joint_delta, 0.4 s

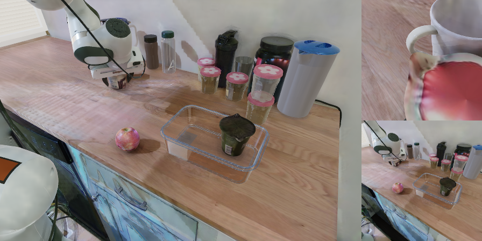R joints 20 17 7 -123 70 165 -49, 586 301 33, 34 51 -79, 83 -56 -1, 79. Camera -9 -356 463, 69 39 -61, 49 -87 0

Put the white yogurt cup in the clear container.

R506514500514494509510488
